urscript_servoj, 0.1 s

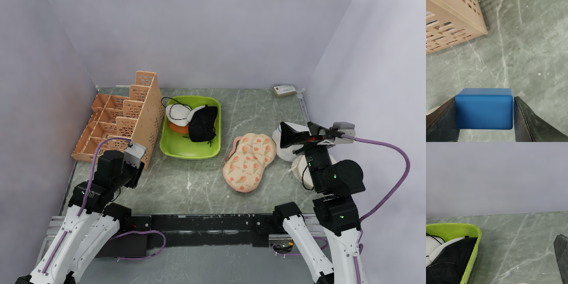R joints 14 23 55 -21 6 10, 191 -270 430, 97 13 20, 18 -96 -20, 90. L joints -21 27 35 -51 -2 10, 168 255 155, 71 -22 -67, -43 -89 -16, 36. Camera -188 1 957, 52 -4 -85, -2 -100 4
servoj([0.2474, 0.3993, 0.9654, -0.3733, 0.0964, 0.1816]) # right
rq_move(0) # right
servoj([-0.3611, 0.4645, 0.6144, -0.8850, -0.0341, 0.1776]) # left
rq_move(153) # left

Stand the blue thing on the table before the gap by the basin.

servoj([-0.5679, 0.4958, 0.4933, -0.7453, -0.1880, 0.0276]) # left
rq_move(255) # left
